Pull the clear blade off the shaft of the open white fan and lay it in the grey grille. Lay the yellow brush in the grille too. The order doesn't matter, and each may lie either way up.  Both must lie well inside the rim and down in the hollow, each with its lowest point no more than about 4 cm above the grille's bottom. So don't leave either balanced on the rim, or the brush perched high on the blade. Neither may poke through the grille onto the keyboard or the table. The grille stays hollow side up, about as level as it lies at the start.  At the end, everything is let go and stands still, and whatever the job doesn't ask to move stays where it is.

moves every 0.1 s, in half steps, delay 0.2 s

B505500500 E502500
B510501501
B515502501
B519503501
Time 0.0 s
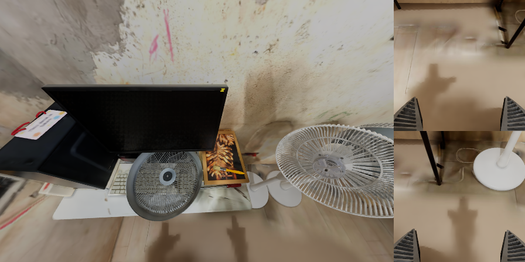C554 R601717169498588548600499506119e596611051 L483717161496587548600501505119e480610044 E500533

B521503501
B522504501
B522504501
B522505501
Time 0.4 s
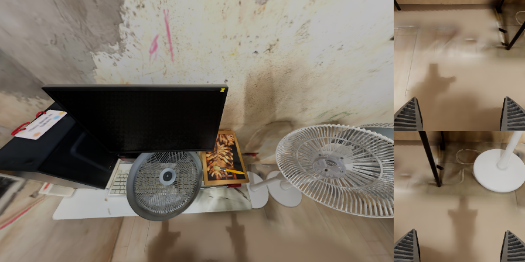C554 R601717173498588548600499506119e596611054 L483717165496587548600501505119e479610047 E500533

B522505501
B522505502
B522505502
B522505502
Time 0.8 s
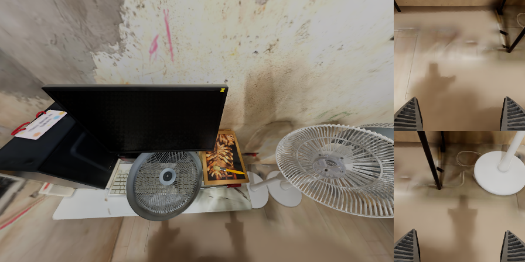C554 R600717178498588548600499506119e595611059 L482717170496587548600501506119e478610052 E500533

B522505501
B522505501
B522505502
B522504502
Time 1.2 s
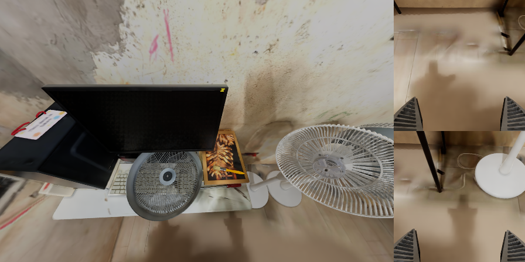C554 R598717183498588548600499506119e594611064 L480717174496587548600501506119e477610057 E500533

B522504502
B522504501
B522505501
B522505502
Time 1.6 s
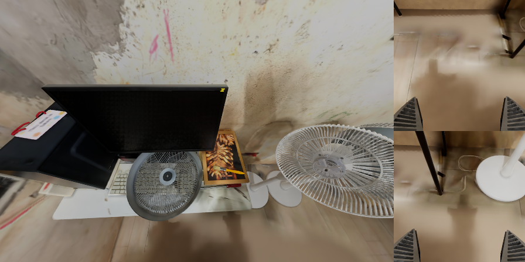C554 R597717188497588548600499507119e593611069 L479717179496587548600501506119e476610062 E500533

B522505502
B522505502
B522505502
B522505501
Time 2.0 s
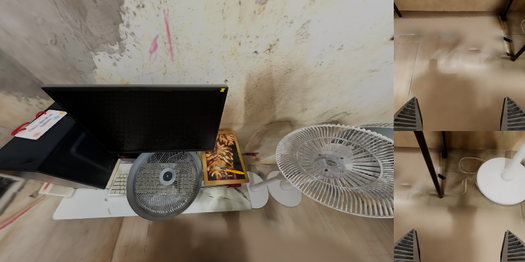C554 R596717194497588548600499507119e592611075 L478717185496587548600501506119e475610067 E500533

B522505501
B522505502
B522505502
B522505502
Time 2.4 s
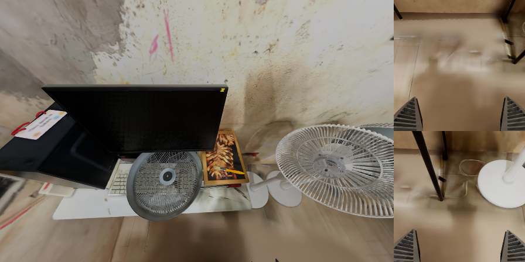C554 R595717198497588548600499507119e591611079 L477717189496587548600501507119e475610071 E500533

B522505501
B522505501
B522504501
B522504502
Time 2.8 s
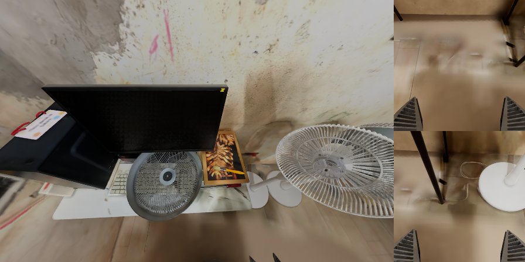C554 R593717204497588548600499507119e590611084 L475717194495587548600501507119e474610076 E500533

B522504502
B522505502
B522505502
B522505502
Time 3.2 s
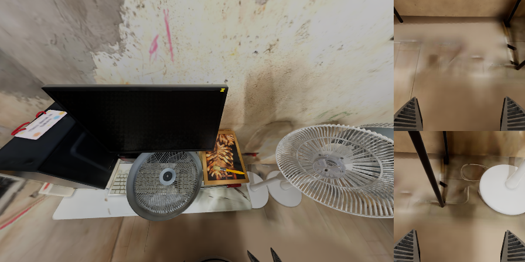C554 R592717209497588548600499508119e589611089 L474717198495587548600501507119e473610081 E500533

B522505501
B522505501
B522505501
B522505502
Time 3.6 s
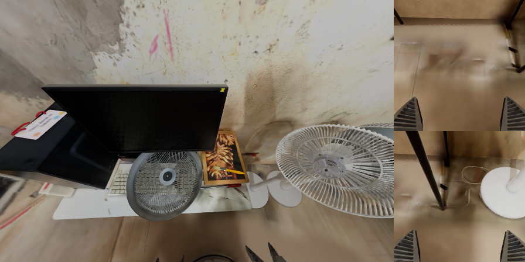C554 R591717214497588548600499508119e588611095 L473717203495587548600501507119e472610085 E500533

B522505502
B522505502
B522505502
B522505501
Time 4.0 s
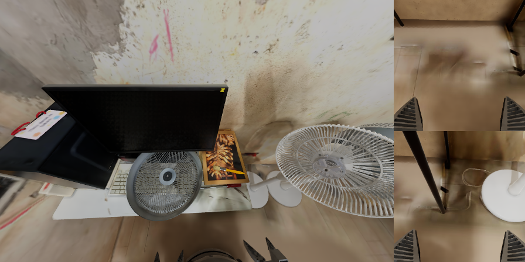C554 R589717219497588548600499508119e587611100 L471717208495587548600501508119e470610090 E500533

B522504501
B522504502
B522504502
B522505502
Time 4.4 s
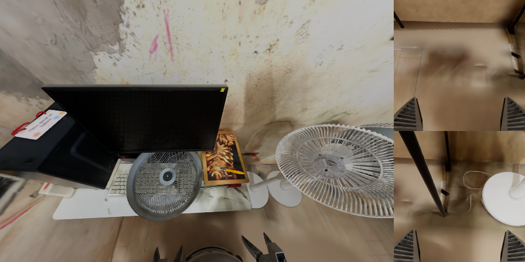C554 R588717224497588548600499508119e586611105 L470717213495587548600501508119e469610095 E500533

B522505501
B522505501
B522505502
B518504501
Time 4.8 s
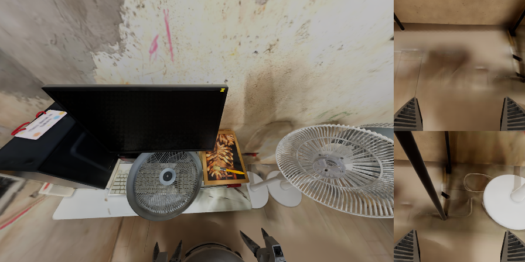C554 R587717229496588548600499509119e585611110 L469717217495587548600501508119e468610100 E500533

B513503501
B508503501
B505502501
hold
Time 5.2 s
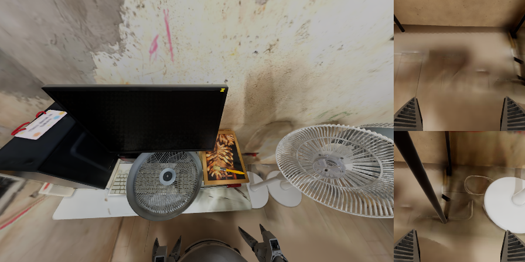C554 R585717233496588548600499509119e584611114 L468717221495587548600501508119e468610103 E500533

hold
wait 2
R500482500502494502500
R498466500502488502500
R498440498502478504500
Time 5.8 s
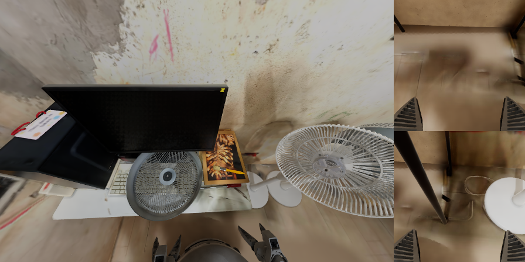C554 R585716234496587549600500510119e585611114 L467717222495587548600501508119e467610104 E500533

R494418498504470506500
R500392506504464504500
R497378512504458504500
R500370528506458504500
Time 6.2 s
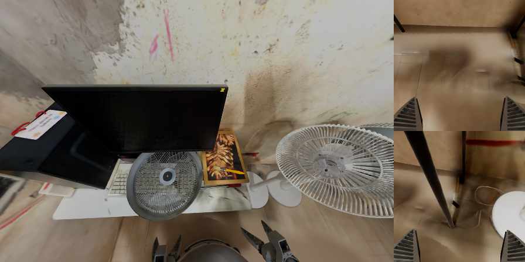C554 R583702235483586549596503527119e597611113 L467717222495587548600501508119e467610104 E500533

R503368542506460502500
R498372556506460502493
R497372568508462503493
R494380582510466503488
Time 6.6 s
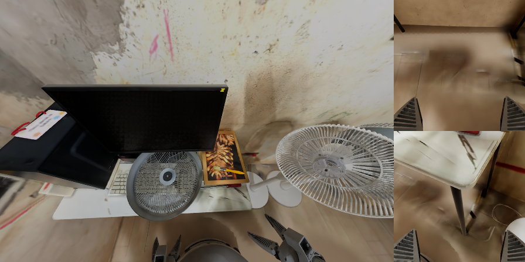C554 R580676240465583543584507554117e618607123 L467717222495587548600501508119e467610104 E500533

R485386589510466503491
R480390599512466503489
R478390609514468503493
R471392612514468505489
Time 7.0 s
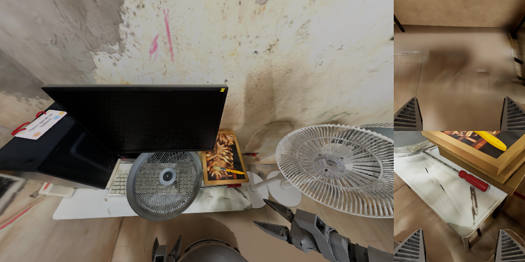C554 R576654253451580536566507574100e631597144 L467717222495587548600501508119e467610104 E500533

R467392614516468505492
R472404606516474503492
R469416592514478505495e479440589
R473438564510484505495e487448565
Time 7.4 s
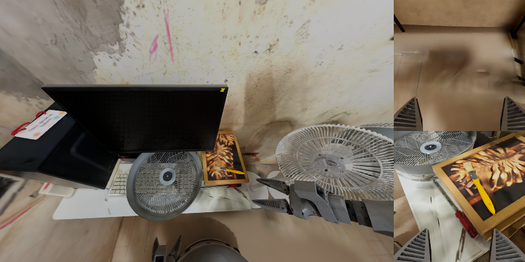C554 R568637272441576528547504588086e632586166 L467717222495587548600501508119e467610104 E500533

R488446551508490503500
R494472524504494500500
R495488510
hold
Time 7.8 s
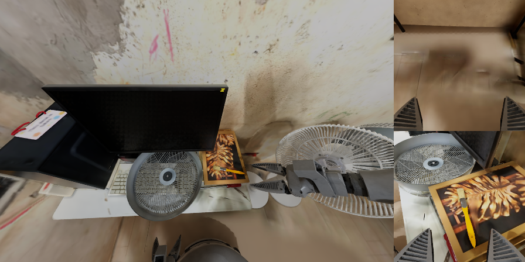C554 R564626283437573526537500593080e628577178 L467717222495587548600501509119e467610104 E500533

R498504498
R498504498
R498504498
hold
hold
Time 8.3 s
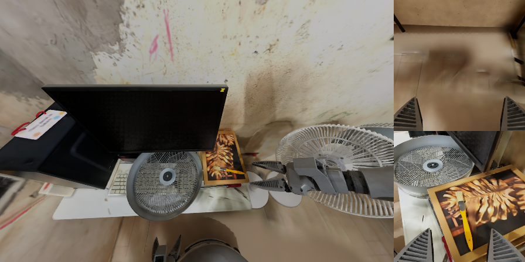C554 R564625284436573526537499593080e628577180 L467717222495587548600501509119e467610104 E500533

hold
R488508505500500500495
R475516510500502500495
R454526523502502500488
R442538530500502500489
R427542534500502502488e452502526
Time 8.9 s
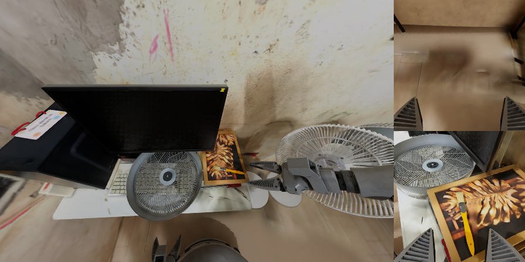C554 R560628285437573526537499593072e625578181 L467717222495587548600501509119e467610104 E500533

R421540538502504502488e446500528
R435528535502504502488
R444526526500502502491
R464524519500502500492
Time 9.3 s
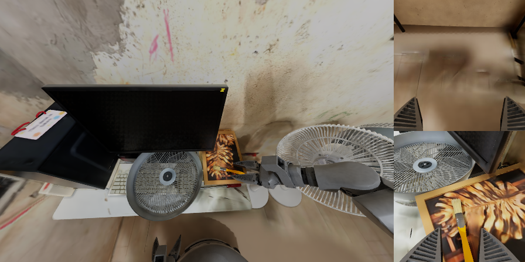C554 R547638291437573527539499592051e615579185 L467717222495587548600501509119e467610104 E500533

R475522512
R485522509
R489522507
R496512506502500500494
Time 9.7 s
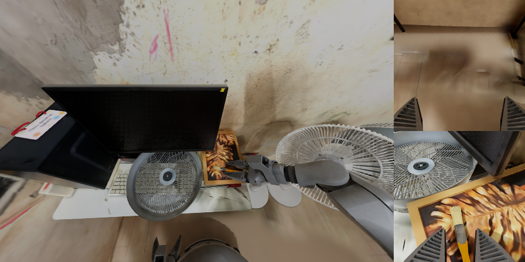C554 R540644294437573527540500592041e608579187 L467717222495587548600501509119e467610104 E500533

R500502504502500500494
R502502502500500500488
R502502502500500500488
R502502502500500500488
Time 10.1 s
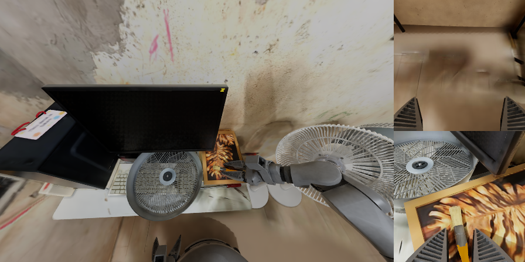C554 R539646295437573528539499592032e606580187 L467717222495587548600501509119e467610104 E500533

R502502500500500500488
R502500500500502500489
R502500500500502500491
R502502498500500500491
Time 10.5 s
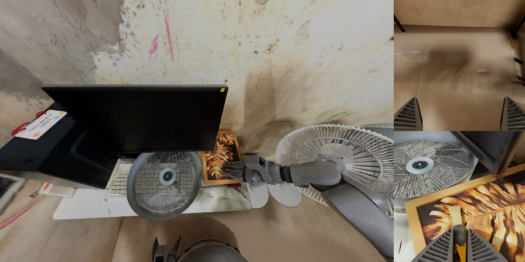C554 R539646295437573528539499592016e606580188 L467717222495587548600501509119e467610104 E500533

R502502500500500500494
R502500500500500500494
R500486500500500500504
R500472500
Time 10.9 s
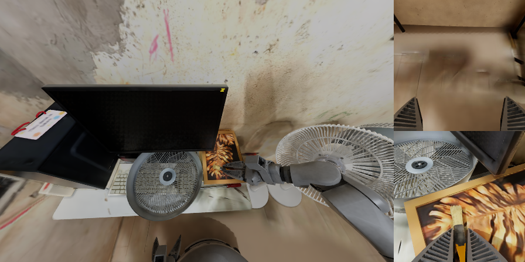C554 R539646295437573528539499592016e606580187 L467717222495587548600501509119e467610104 E500533

R500458500
R500448504
R498462504
R496480504
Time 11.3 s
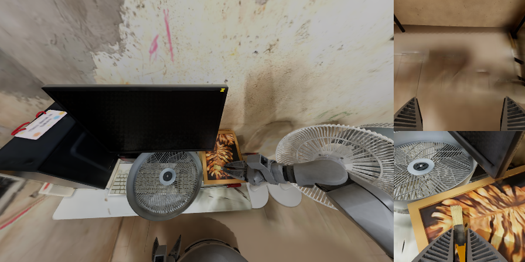C554 R539642294438573527539499592016e608579188 L467717222495587548600501509119e467610104 E500533

R496490502
R496490502
R496490502
R496490502
R496492502
R498494502
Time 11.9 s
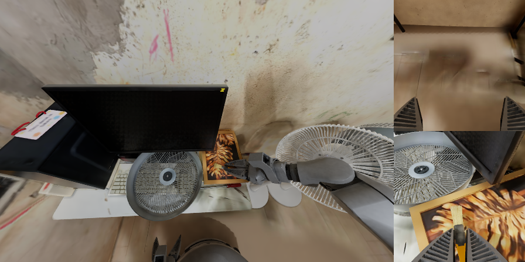C554 R539640295438573528539499592016e609578188 L467717222495587548600501509119e467610104 E500533

R498496502
hold
hold
hold
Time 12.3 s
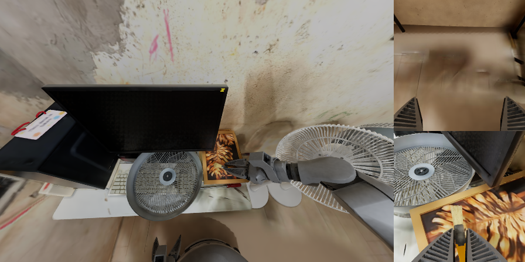C554 R539639295437573528539499592016e608578188 L467717222495587548600501509119e467610104 E500533

R482500501500506500500
R466500501500510500500
R436508497498516500500
R416510498498524500500
R386512493498530502500
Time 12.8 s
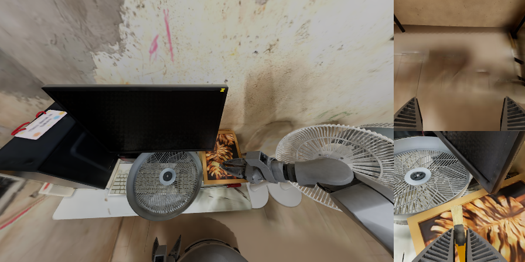C554 R535637297439573532545498589016e606579187 L467717222495587548600501509119e467610104 E500533

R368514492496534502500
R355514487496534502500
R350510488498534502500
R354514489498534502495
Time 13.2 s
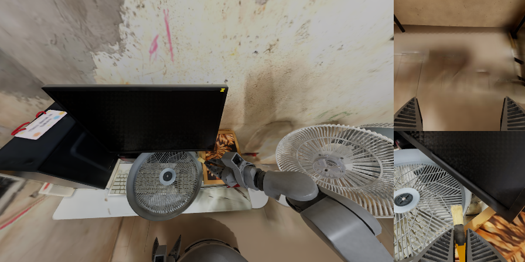C554 R510638300450572548568498574008e584583184 L467717222495587548600501508119e467610104 E500533

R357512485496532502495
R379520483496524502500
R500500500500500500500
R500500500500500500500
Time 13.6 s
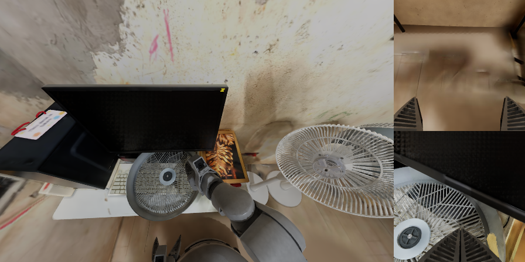C554 R486641300462573557583500555000e560580179 L467717222495587548600501509119e467610104 E500533

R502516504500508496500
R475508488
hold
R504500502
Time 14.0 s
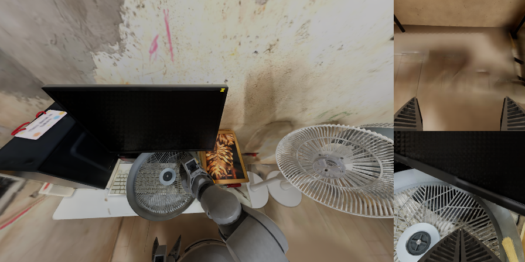C554 R486641299462573557583501555000e555578177 L467717222495587548600501508119e467610104 E500533

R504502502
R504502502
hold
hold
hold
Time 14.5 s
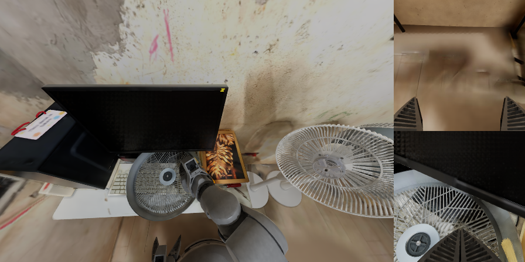C554 R486641300462573557583500555000e555578177 L467717222495587548600501508119e467610104 E500533

R513498493500498500508
R525492488500498500508
R546488477498496498519
R559484468498494498515
R579478460500494500528
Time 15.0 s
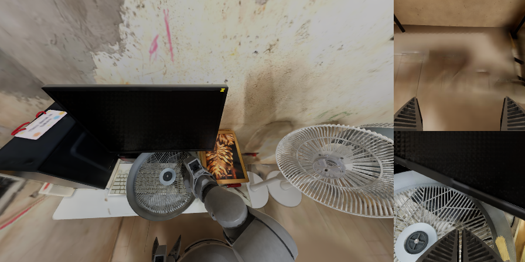C554 R490638298462573557583500556012e560582176 L467717222495587548600501508119e467610104 E500533

R592474449500492500522e593554491
R600476448498490498531e628540508
R608476454500492496522
R607474468502496494524
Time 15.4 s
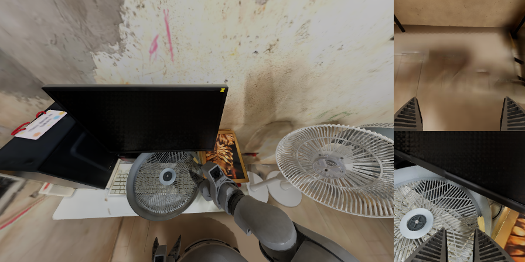C554 R505632288456572554579502562050e577590176 L467717222495587548600501509119e467610104 E500533

R596474475502496494515e617492511
R567482485502496494513
R545488491502498496507
R519492491
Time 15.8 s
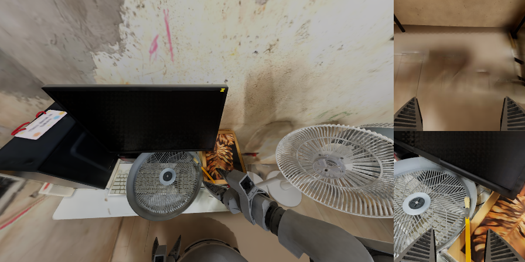C554 R520628283456573553577500564074e597592178 L467717222495587548600501509119e467610104 E500533

R508498497e518494501
R500502494e512496503
hold
hold
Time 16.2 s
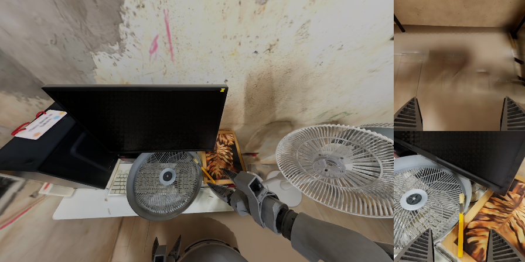C554 R524627282457573553577499564078e602591178 L467717222495587548600501509119e467610104 E500533

R496496498
R498496498
R498500498
hold
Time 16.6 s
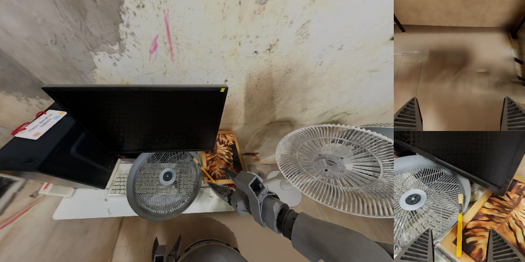C554 R524626282457573553577499564078e603591178 L467717222495587548600501509119e467610104 E500533

hold
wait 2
R491510511500500500494
R482520523502500502494
R470536546504502502488
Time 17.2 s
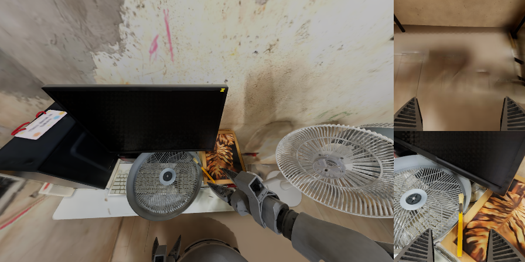C554 R523627281456573553576499565077e603590178 L467717222495587548600501509119e467610104 E500533

R461550559504504502488e486484519
R459546559504504502488e480482521
R467534560504504502488
R475528542502504502488
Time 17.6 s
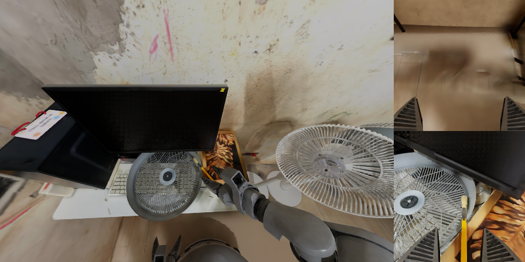C554 R516637289456572554577499564059e601589180 L467717222495587548600501509119e467610104 E500533

R482524527502502502488
R489526515502500500488
R493526512502500500493
R495514508500500500488
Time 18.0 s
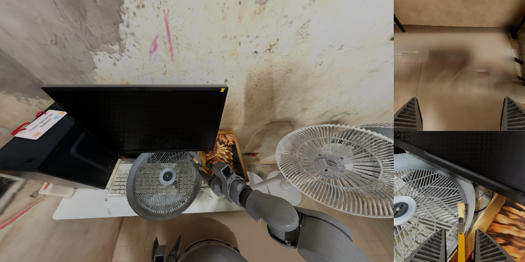C554 R511644296456571555578500563038e597587182 L467717222495587548600501509119e467610104 E500533

R500504504500500500488
R500500502500500500488
R500502502500500498488
R500500502502500498490
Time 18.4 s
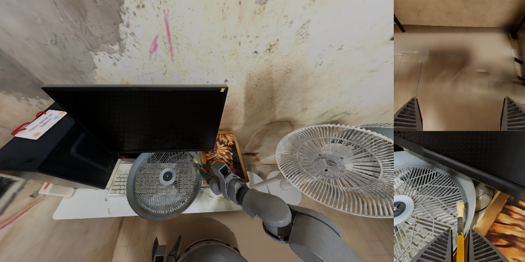C554 R511646297455570555578500563020e595588182 L467717222495587548600501509119e467610104 E500533

R500500500502500500493
R502502500500500500495
R504504500500500500495
R502502500500500500495
